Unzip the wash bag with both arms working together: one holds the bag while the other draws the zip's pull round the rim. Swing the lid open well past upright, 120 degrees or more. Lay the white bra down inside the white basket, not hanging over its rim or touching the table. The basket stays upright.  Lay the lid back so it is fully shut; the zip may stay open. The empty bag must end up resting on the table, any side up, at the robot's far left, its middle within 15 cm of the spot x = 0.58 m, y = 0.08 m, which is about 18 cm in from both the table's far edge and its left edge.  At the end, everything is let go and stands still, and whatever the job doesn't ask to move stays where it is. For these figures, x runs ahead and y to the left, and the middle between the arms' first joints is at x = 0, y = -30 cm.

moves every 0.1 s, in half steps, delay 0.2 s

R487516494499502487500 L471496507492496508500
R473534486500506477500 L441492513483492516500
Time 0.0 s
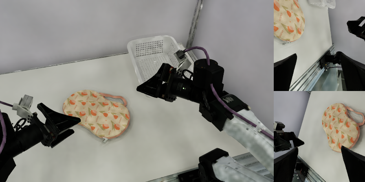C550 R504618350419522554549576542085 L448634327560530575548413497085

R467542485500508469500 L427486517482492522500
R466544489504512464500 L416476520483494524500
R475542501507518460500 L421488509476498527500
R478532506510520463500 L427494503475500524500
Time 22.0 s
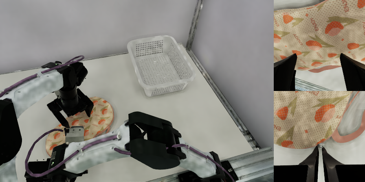C550 R445677312488577563599509507010 L438666348480598505570511570085

R543504516517502478491 L508472510513500491500
R543504516517500478491 L508470510513500491500
R543504516517500478491 L508472510511500491500
R541504515516498479491 L508480508508500492500
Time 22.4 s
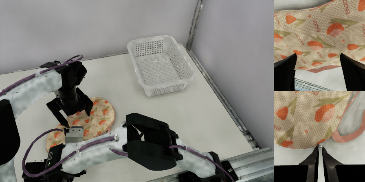C550 R444677312490577563599509504010 L438665349481598506571509570085

R539504517514498479491 L507492506504500495500
R535502516512498480491 L506502502
R529502514509498484491 L504506499
R520502510505498489491 L502506499
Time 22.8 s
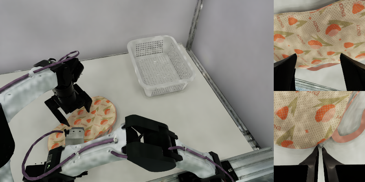C550 R446677312493574566600506504010 L438661350484598511571503571085

R511502505502498494491 L502506501
R505502504 L500504500
L500504500
L500504500
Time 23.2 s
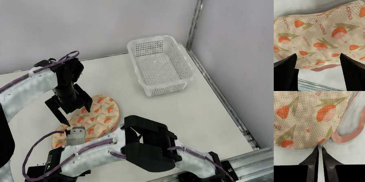C550 R449677314497572569600500504010 L438661350485598511571503571085

L500504500
R497500497 L500504500
R495500495 L500504500
R495500495 L500504500
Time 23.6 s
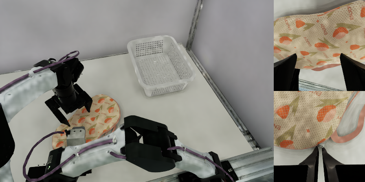C550 R450678314497572570600499505010 L438661350485598511571503571085

R496500493495502503491 L500504500
R495500495
R496500493
R495500495
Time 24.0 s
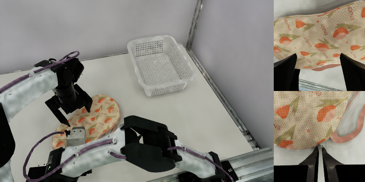C550 R450678314497571570600498506010 L438662350485598511571503571085

R496500493
R495500495
R495500495 L500512500
R495500495 L500528500
R495500495 L500538500
R495500495 L501546498
R497500497 L501548498
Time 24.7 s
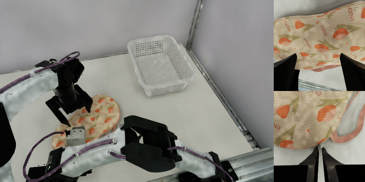C550 R450678314497572570600498506010 L438662350485598511571503571085

R497500497 L500544500
L500548500
L500554500
R506502508501492502491 L499566496
